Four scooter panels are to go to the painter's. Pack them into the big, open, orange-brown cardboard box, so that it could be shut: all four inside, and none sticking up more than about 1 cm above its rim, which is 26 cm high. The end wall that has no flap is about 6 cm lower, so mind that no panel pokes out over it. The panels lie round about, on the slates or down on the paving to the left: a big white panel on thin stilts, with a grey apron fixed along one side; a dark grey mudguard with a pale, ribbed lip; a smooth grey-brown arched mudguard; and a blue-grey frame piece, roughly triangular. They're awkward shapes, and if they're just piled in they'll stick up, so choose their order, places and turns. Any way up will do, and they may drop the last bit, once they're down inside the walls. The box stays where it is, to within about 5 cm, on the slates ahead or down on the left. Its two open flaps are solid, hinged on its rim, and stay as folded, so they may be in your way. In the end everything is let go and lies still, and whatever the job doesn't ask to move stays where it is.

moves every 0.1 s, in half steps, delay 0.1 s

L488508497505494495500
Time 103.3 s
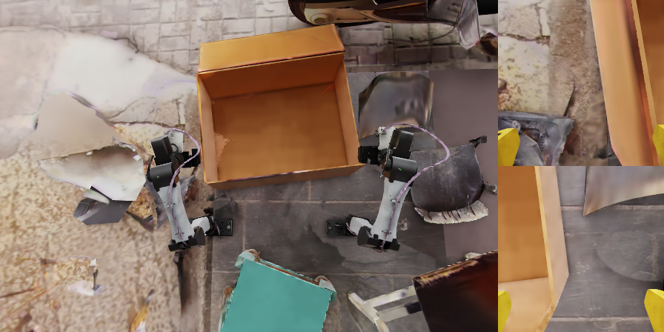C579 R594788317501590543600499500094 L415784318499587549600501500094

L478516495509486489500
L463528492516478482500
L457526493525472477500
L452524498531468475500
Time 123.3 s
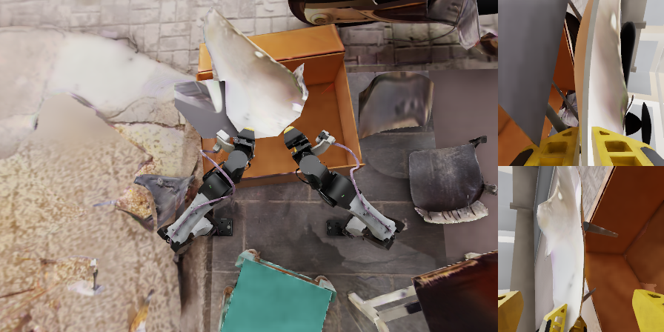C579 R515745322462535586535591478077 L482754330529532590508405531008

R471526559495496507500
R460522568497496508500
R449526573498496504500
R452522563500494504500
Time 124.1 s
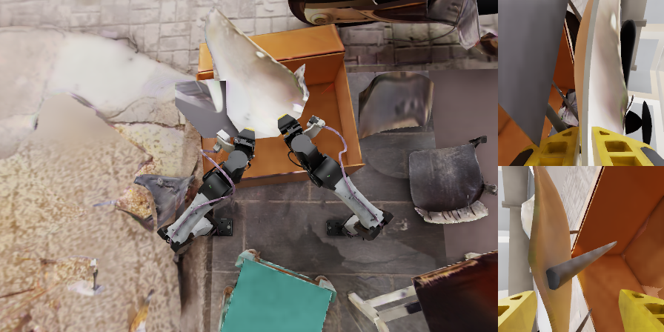C579 R509754336461538584533591474038 L482754329530532590508405531008

R491486511506498503462
R493488511504498502473
R495494509
R495494509 L498496500
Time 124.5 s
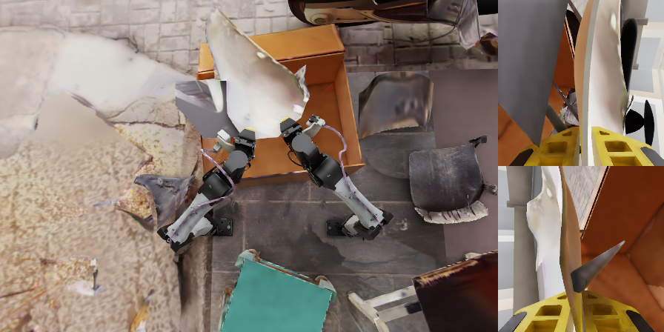C579 R508753337459537584531592475004 L482755329529532590510405531008

R495494507
R497496506
R500498504 L502500498498500496540
L502500498498502498540
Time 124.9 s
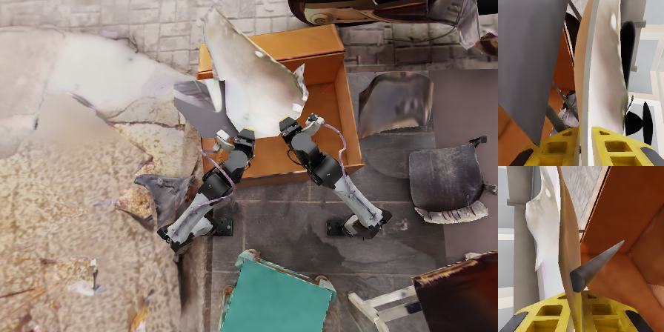C579 R508752337459537583532591475003 L482753330529530591508405529020

R500496504 L502506496496502500540
R502486504508502503498 L500520496494502503529
R502482504508502503498 L500522496494502503522
R502476502509504507498 L500526496491500505508
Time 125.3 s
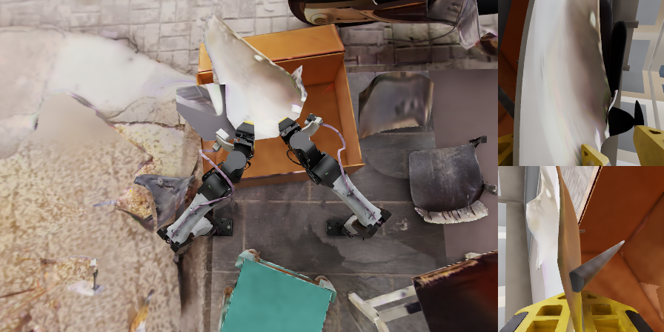C579 R508756337459541582536589473003 L482751330530527591506404527075

R504472502509504509498 L500526496491500505500
R504472502509504509498 L498526496491500505500
R504474502509504509498 L498526496491500505500
R504474500507504509498 L494518479491500505500
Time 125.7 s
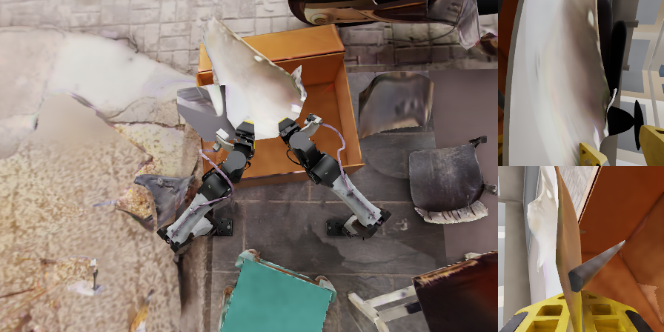C579 R507756338460540582536590473003 L482751330530528591506404527075

R504472500507502509498 L488512462493500505500
R502472498507502509498 L482504446493500505500
R502472496505500509498 L475504443493496505500
R500476496505500509498 L473510453493494509500
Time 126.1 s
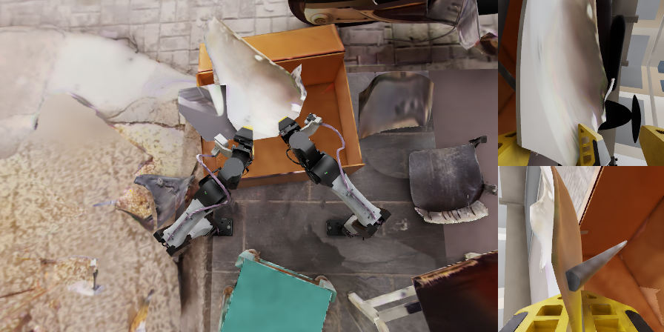C579 R508756338461540583535590474003 L481747322534526590504404526075

R502476496505500507498 L476518463493492511500
R500478496503500508498 L483530474488492515500
R500478496503500508498 L488542482486494518500
R498478496503498508498 L491546487486494518500
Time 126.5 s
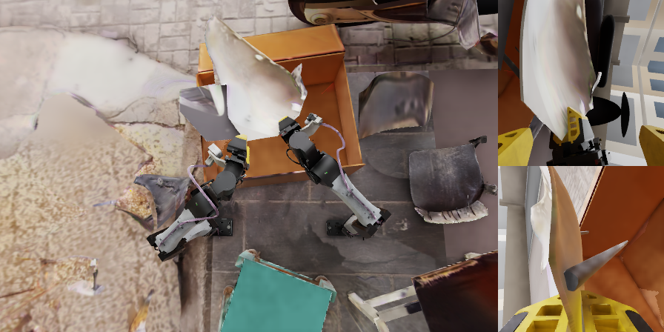C579 R508756338461539583536590474003 L478743315534523591501403524075

R498478496503498508498 L493546489486494518500
R500480496503498508498 L493542489486494518500
R498480496503498506498 L493542489488494519500
R498480496503498506498 L493540489488494519500
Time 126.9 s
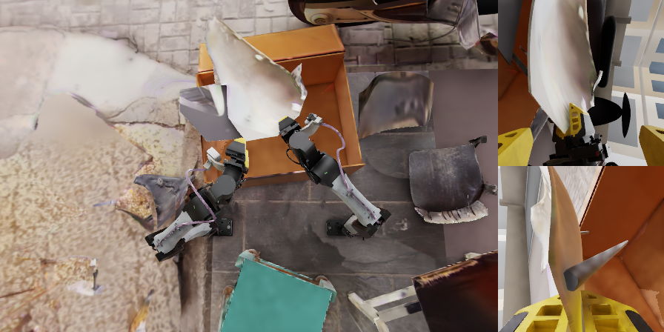C579 R508756338461539583536590474003 L477742312533523591501403525075

R498480496503498506498 L495542493488496519500
R498480496503498506498 L496544500488496519500
R498480496503498506498 L498546504488496519500
R500482496504500504498 L500546504488496519500
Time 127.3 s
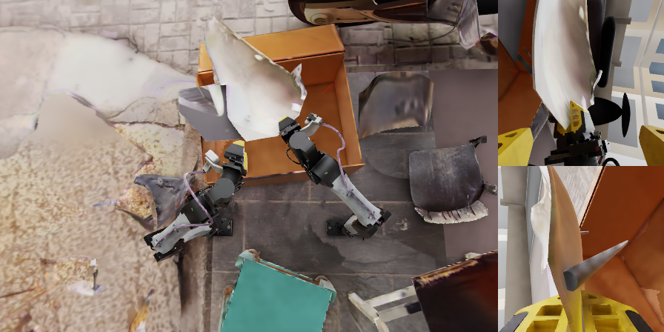C579 R508755338460539583534590474003 L476742310533524591501403525075

R500488498 L501546506488496519500
R500494502 L501544506488496517500
R500500504 L503540506490496517500
R498504504 L505534505492498513500
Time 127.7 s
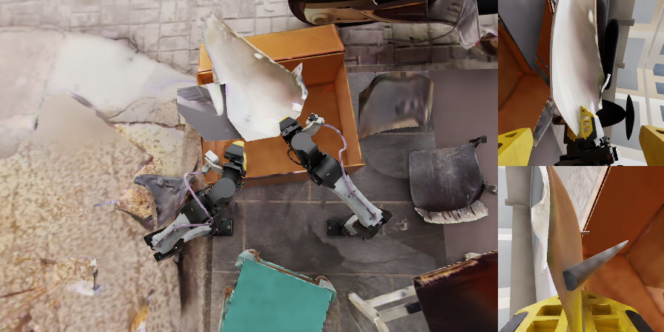C579 R508752337460537584533591475003 L475744311531527591504404527075

R498504504 L505524505495500509500
R498504504 L502514502
R499504506 L502510502
R499504506 L502508502
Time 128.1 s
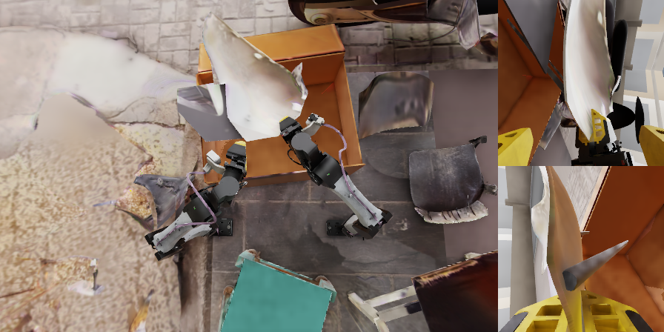C579 R508752337460537584533591475003 L476747311530530591507405529075

R499504506 L502506502
R498502504
R498502504
R500502504
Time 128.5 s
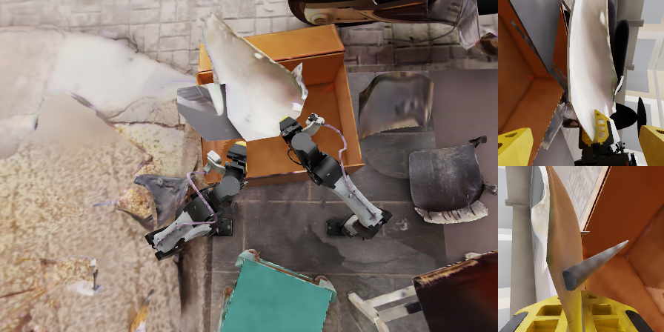C579 R508752337460537584533591475003 L476748311530531590508405530075

R498502504
R498502504
R498502504
R498502504
R523502509498494504498 L484508500497504508500
R551502514493490505498 L466518500496506518500
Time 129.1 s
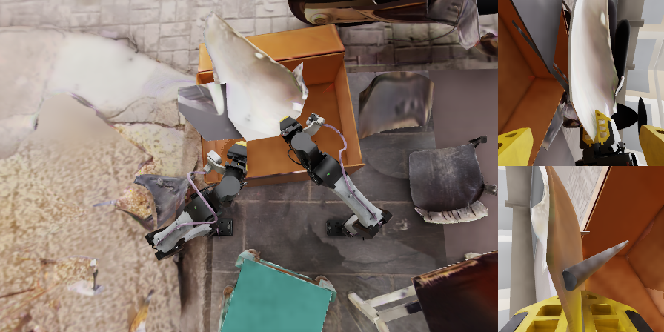C579 R509752338460537584533591475003 L476748311530531590509405530075

R572510521489480507498 L444534495493510529500
R582516520487472505498 L431544486492516537500
R554512500490470503498 L446534482492516531500
R527524495490456501498 L450540476490520535500
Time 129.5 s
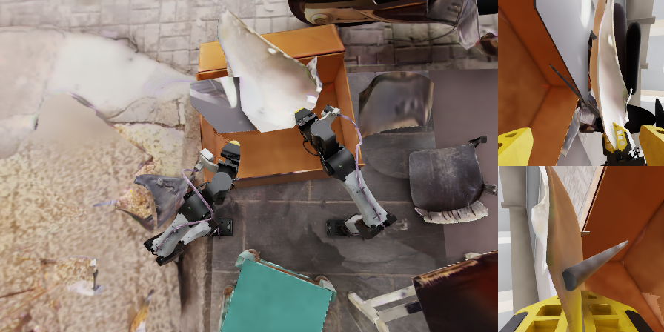C579 R526754347460541582529590469003 L466753312526538589522408532075

R508538499490442499498 L451550474487524541500
R487536488490442501498 L460546479488518535500
R486548500490436501498 L459548471488522537489
R488564517490432499498 L456550467489524541489
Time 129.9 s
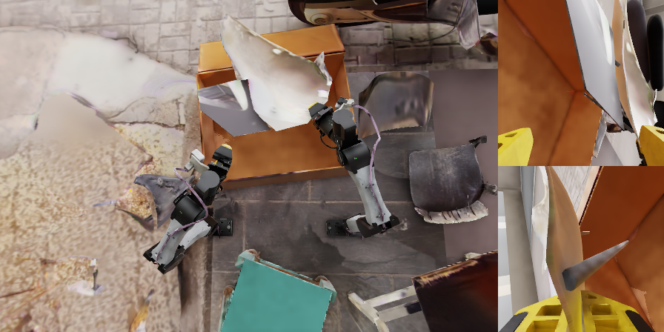C579 R532756349448542574533590472003 L459758309526546585540415534071

R480562514490440501498 L461544473490518533494
R486568520492438503498 L459544471490520535489
R492560517497434508498 L455546471490522537489
R486538502499438512498 L461542475490518531494
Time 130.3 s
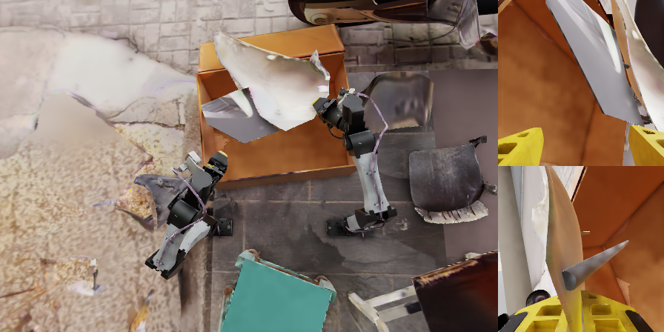C579 R536767357437547562540588474003 L450765307522554581556425535055

R489536505502436516498 L459544471488520533489
R493534505506432521498 L457544473488520537489
R488526497505434523498 L458542477488516533494
R498538498507434527498 L456546477488518535500
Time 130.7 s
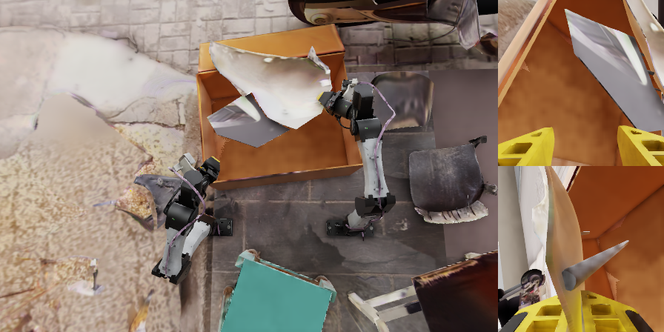C579 R541773365427544553542589485003 L442771304516562577569437536044

R505544495506434531498 L452546476488518535500
R503540488504436533498 L452542478488516533500
R510542487506438537498 L452540478488516533500
R516544482507440539498 L452542478486518533500
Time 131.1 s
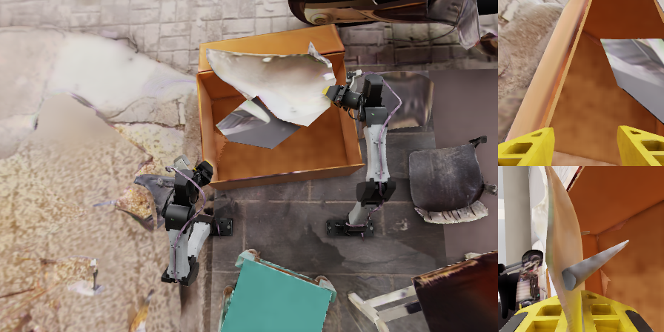C579 R548780373419537545541591499003 L433777302508568573580452536044

R521546478505440543498 L448544480486516533500
R524546471504448537498 L446548478486518535500
R525544461502456530498 L444552477484520536500
R516536448495462528498 L454544479486520531500
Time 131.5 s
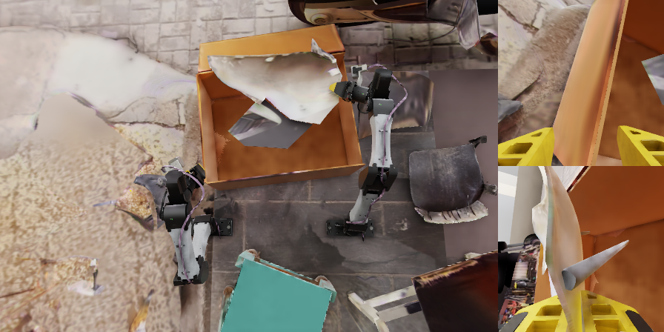C579 R556788379413530539539590519003 L422785300497574567587469538044

R498522431482472516498 L456544479486524533500
R481516419471482507498 L456550479484526534500
R472516414463486508498 L466542482487524529500
R471510402456498497498 L470546484486526531500
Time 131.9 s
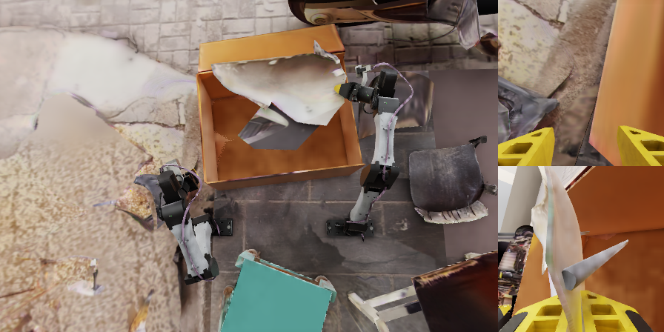C579 R559788379414531540544585528003 L413795297489580559593488534044

R467510389453506486498 L470550484488530535500
R470522380448512478498 L468564484485534539500
R476542378445518473498 L468564484485536541500
R484594395440516481498 L475558491487538541500
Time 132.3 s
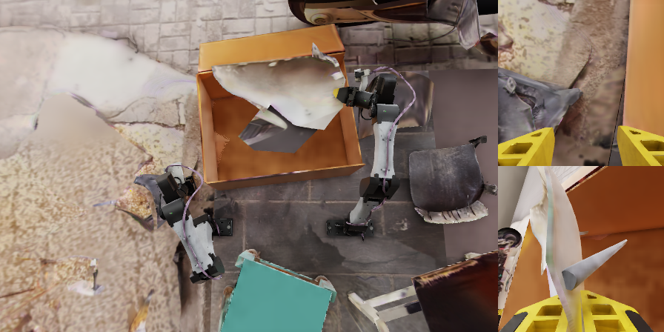C579 R555778369423541548558577528003 L410807293486584552598504520044

R494644413439512489498 L477556493487536541500
R500652436438508495498 L482530500495526530500
R500638452442502497498 L487506505500514520500
R501620456446502496498 L491492509504510515500
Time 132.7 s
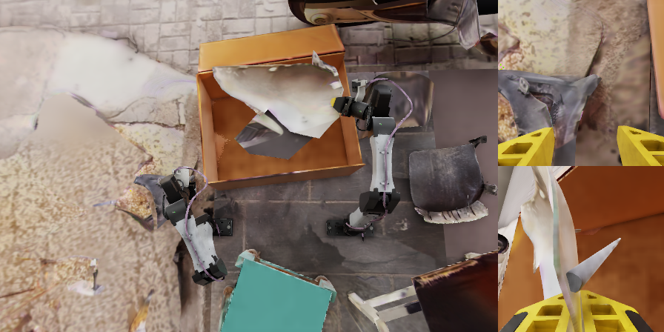C579 R554782364426545551561576522003 L407815292481585549598520505044

R499640454446502496498 L492520503500516520500
R499640454446502496498 L494522499498514516500
R499658454446500496498 L495542495491520521500
R499648454444500495498 L494518503498516518500
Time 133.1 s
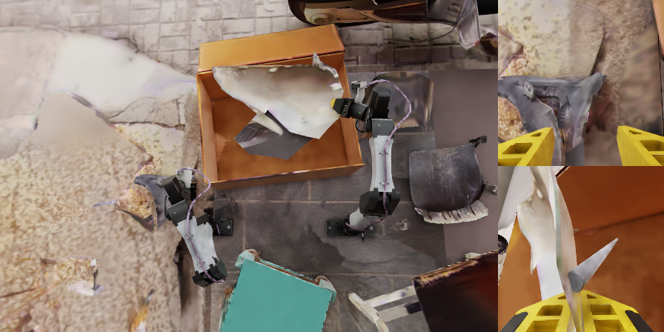C579 R555785364426544552561576523003 L407819291478585548596527497044

R497640453442500495498 L493510505501510512500
R496630451440502495498 L493520505498516518500
R496628449440502495498 L494544503493524525500
R496628449440502495498 L494566499489530529500
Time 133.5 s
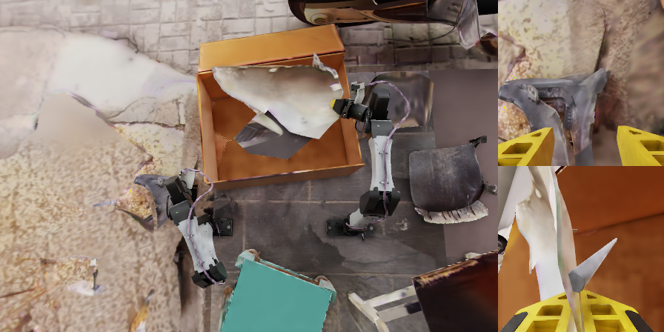C579 R555787364426543552561576524003 L407825291476585546593534486044

R496628449440500495498 L492560503491530529500
R496626449440502495498 L489542509497526528500
R496626449440502495498 L488528517501520524500
R496626449440502495498 L488520519504514519500
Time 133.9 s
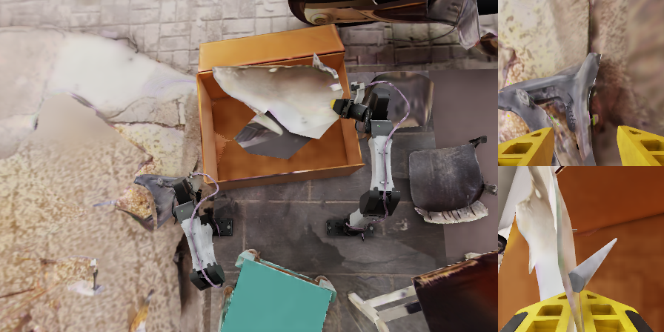C579 R555788364426543552561576524003 L407836290472586543585543470044

R496620449440502495498 L488514517504510515500
R496616447440502495498 L490510517503508510500
R496616447440502495498 L492508515503506508500
R496612447442500495498 L494510513503506506500
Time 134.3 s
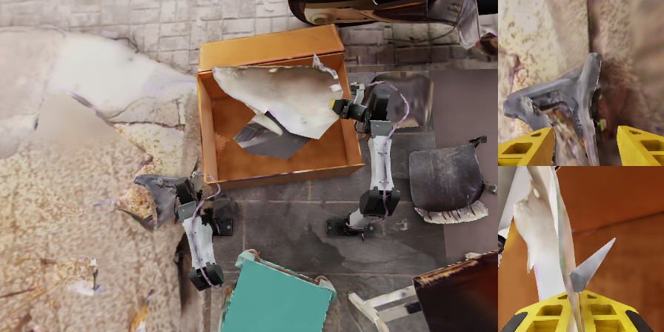C579 R555789364426543552561576524003 L406840291470584544581547466044

R498608447442502495498 L497512512501504506500
R498608447442502495498 L497512510501504506500
R498604447442500495497 L497506510
R498594449446500496497 L497502508
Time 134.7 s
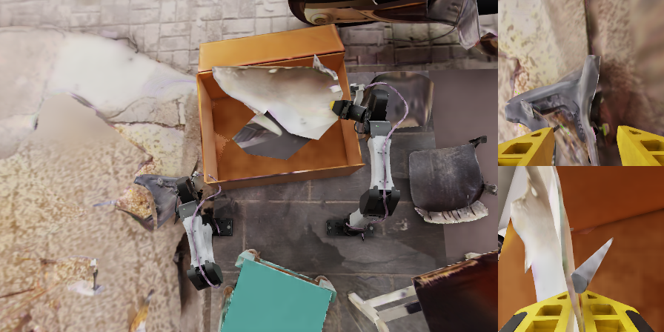C579 R555791364426544551560577522004 L405842292469584544579549463044

R498586451448502494497 L497496508
R498580451450502494497 L497496506
R498578451450500494497 L500498504
R498578449450502494497
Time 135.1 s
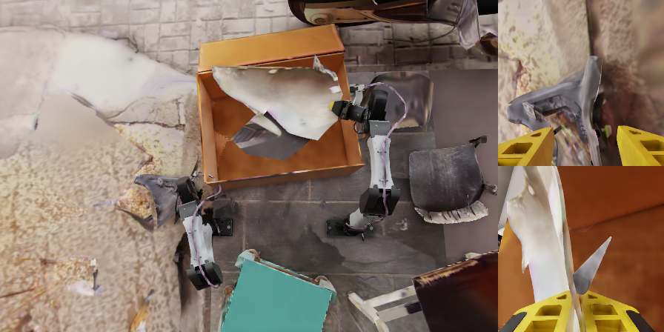C579 R555792364426544550560577521004 L405842292468583545578550463044

R498578449450502494497
R498578449450502494497
R498578451450500494497
R498578449450500494497
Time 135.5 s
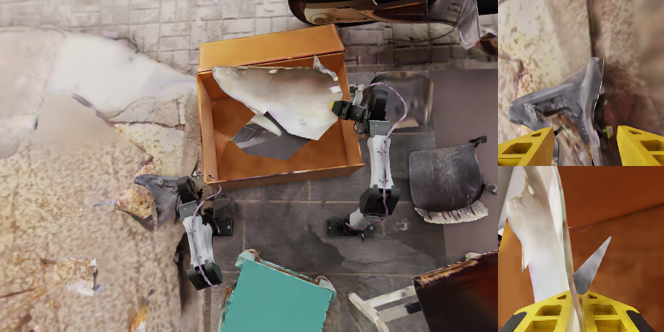C579 R555793364426545550560577521004 L405842293468583546578550463044

R501584440449500486497
R502592430448498480497
R502590430448498480497
R505594424446498476496
R509592421445500473496
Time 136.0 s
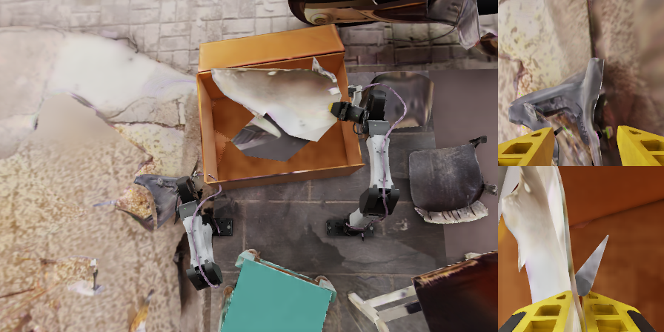C579 R554795363427548548563575521005 L405842293468583546578550464044

R513590421447500472496
R517580427450502476495
R523554438462502483500
R513526437470496495500
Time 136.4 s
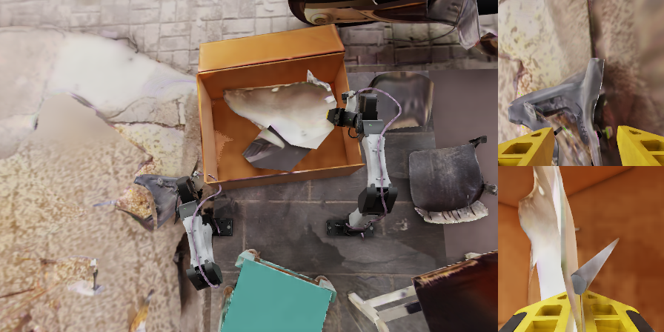C579 R554804359435563542573567511004 L405842293468583546579550464044

R516528433469494490500
R516530429469494488498
R516530429469494488498
R516528431469494488498
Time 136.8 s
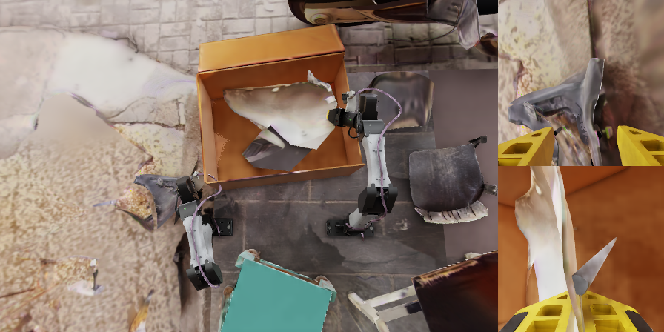C579 R554805359436564542574566511003 L405842293468583546579550464044

R516526431471494491498
R514526431471494491498
R514526431469494490498
R514526431471494491498
R514526433471494491498
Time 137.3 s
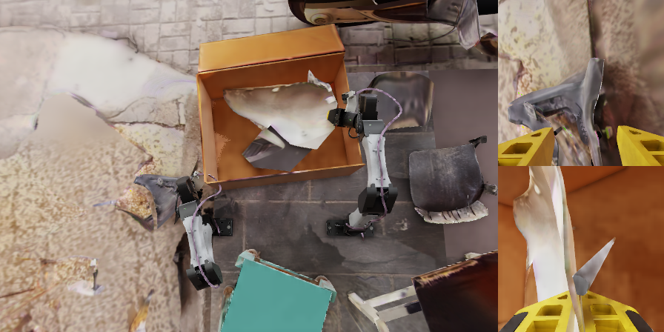C579 R554805358437565542575566511003 L405842293468583546579550464044

R512526433471494493498
R510526435471494493497
R507524436470494495497
R507524436470494495497
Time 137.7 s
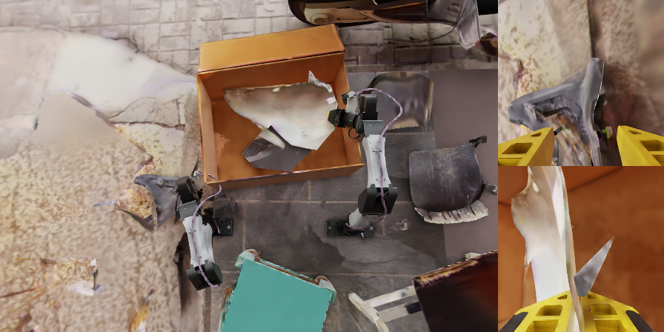C579 R554805358437566542575565510004 L405842293468583546579550464044

R509524439470494495497
R514524435468488500497
R516524433465482506497
R514526435465482506497
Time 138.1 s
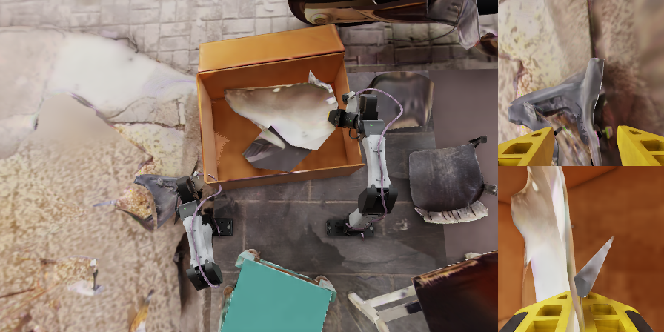C579 R556804357438567541576564511004 L405842293468583546579550464044

R505530438467484508497
R497530439467488510497
R493528439467490508497
R493528441469490508534
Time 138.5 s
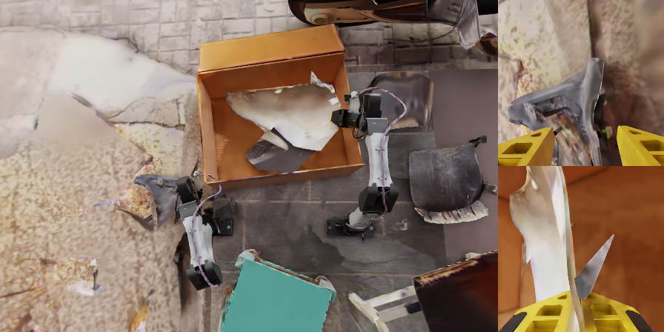C579 R557805357437567539576564512004 L405842293468583546579550464044

R493528441469490508534
R488518450470492515521
R478496467479498522500
R474482479485500522500
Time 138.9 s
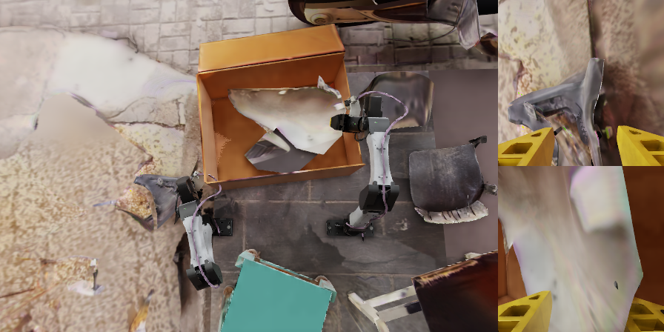C579 R561812351441576529580560507036 L405842293468583546579550464044

R471474487493500521500
R480468478495500522500
R490464469500500518500
R502460450502500514500
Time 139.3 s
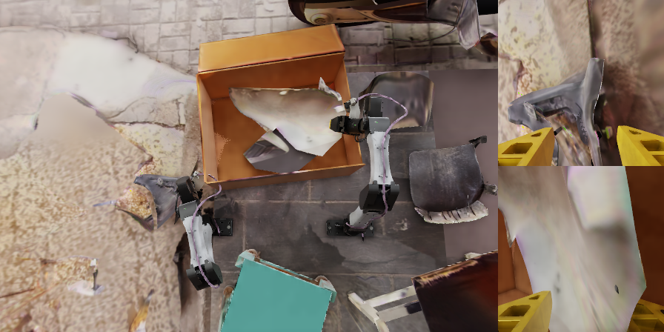C579 R559811348437574525577564504036 L405842293468583546579550464044

R514452435505500511500
R520424434507500509500
R521404440509498507500
R511380459509498507500
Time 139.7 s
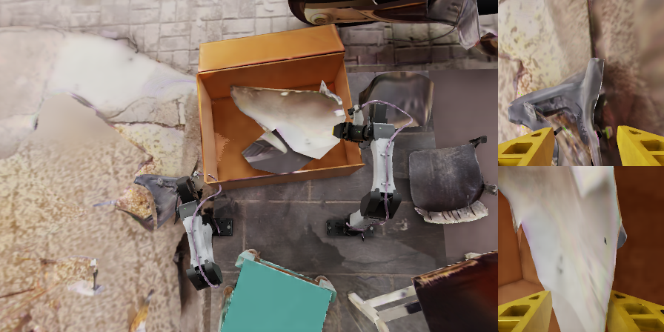C579 R563806339437573524576565501036 L405842293468583546579550464044

R503356476511496505500
R522358501518506498500
R547386516517516490500
R571430526510526485500
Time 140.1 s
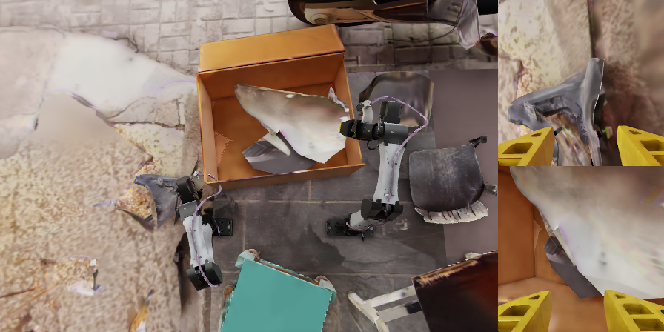C579 R565782339438570535577564509036 L405842293468583546579550464044

R587452534509532479500
R564474524504526484500
R539490513501516490500
R519500506499510494500
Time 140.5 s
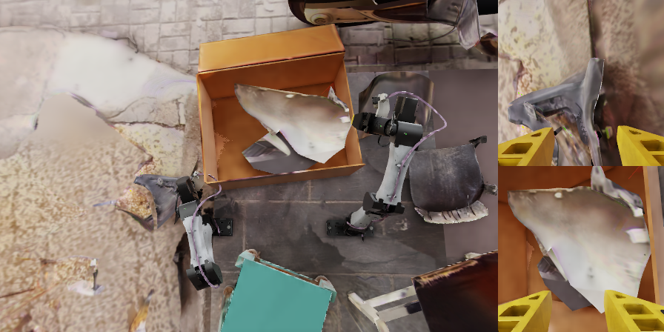C579 R575776342447573544582558502036 L405842293468583546579550464044

R513500508500506496500
R513498510502506496500
R511498511502506498500
R511496511502504498500
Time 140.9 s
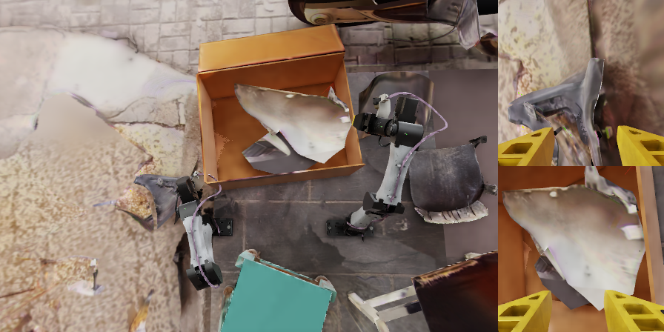C579 R575777342449574543582557500036 L405842293468583546579550464044

R509496509
R507496507
hold
hold
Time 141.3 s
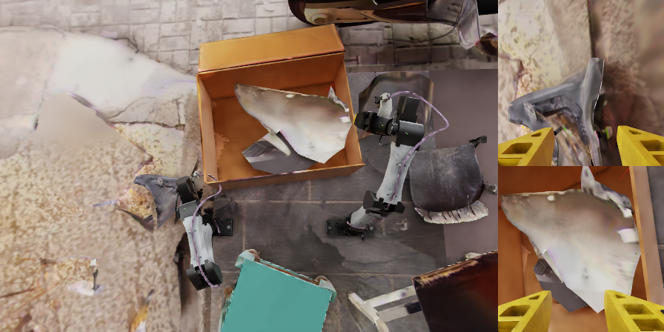C579 R576776343450574544583556499036 L405842293468583546579550464044

hold
L495512505498500498500
L491524511496500496500
L486540518
L483544526
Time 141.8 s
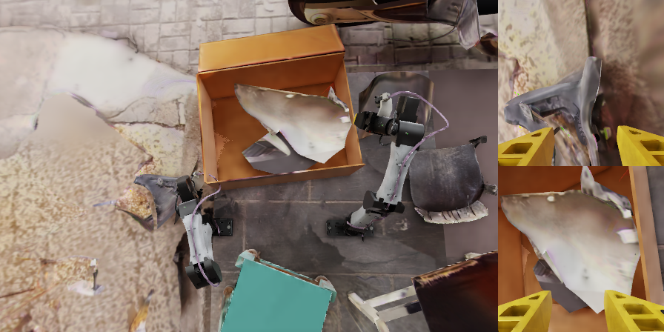C579 R576776343450574545583556500036 L404846293469585541580547462044

L482540534
L481530540510504501500
L479520542512502503500
L484510536512502503500
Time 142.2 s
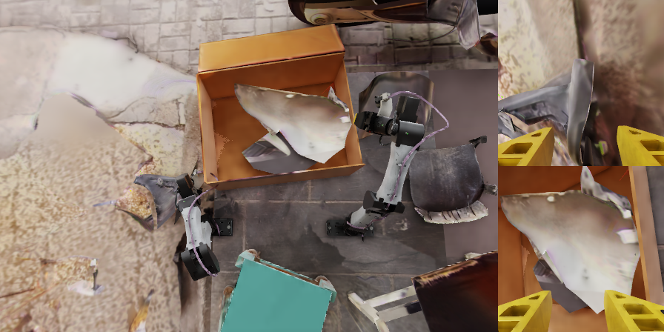C579 R576776343450574545583556500036 L402855295470587538580545460044

L486506533512502501500
L487504527510502501500
L489508523508502501500
L492510519506502501500
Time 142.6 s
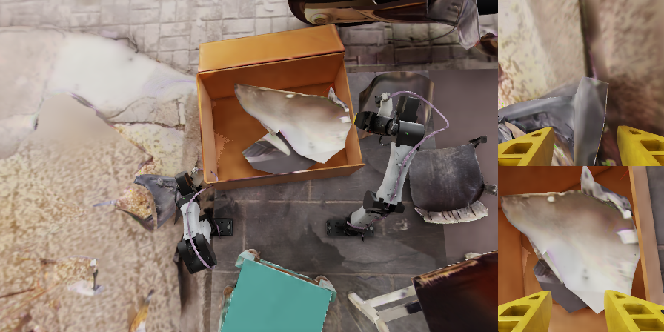C579 R576776343450574545583556500036 L401857298469586540580546461044

L492510517506502501500
L490510517506500499500
L492508515506500499500
L494502513506500499500
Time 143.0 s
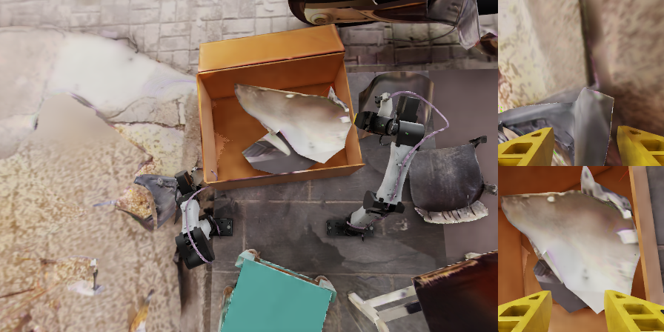C579 R576776343450574545583556500036 L400859299469586540580547461044

L497498510506502501500
L497498508
L499500506
L500498504
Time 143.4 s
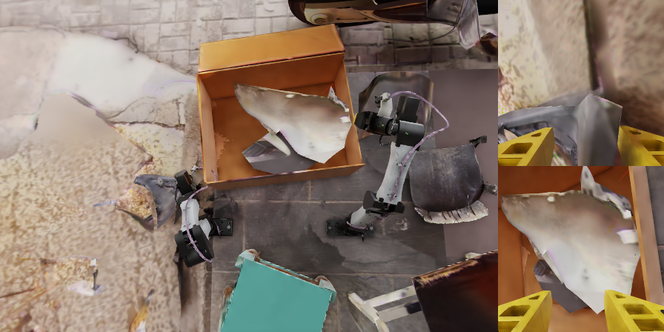C579 R576776343450574545583556500036 L399859300469585542579548462044

hold
hold
hold
hold
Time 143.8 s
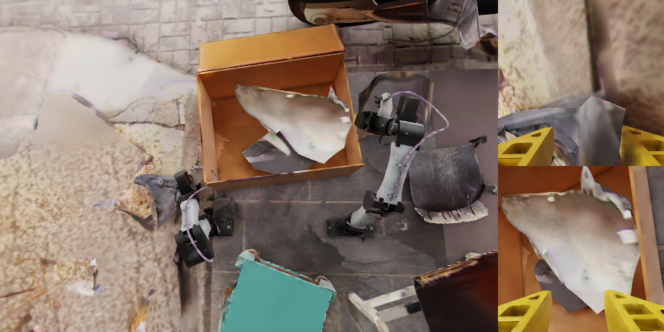C579 R576776343450574545583556500036 L399859301469585543579548462044

hold
L498500500500500500460
L498500500500500500460
L498500500500500500478
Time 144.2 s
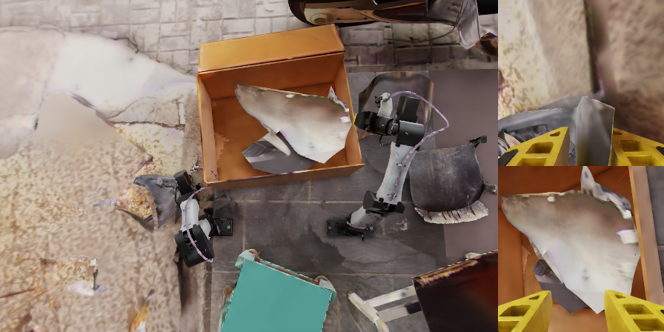C579 R576776343450574545583556500036 L399859302469584544578550461016

L505506493496496496485
L505506493496496496486
L505506493496496496486
L505490493496496496490
L505474493496498496490
L503440494
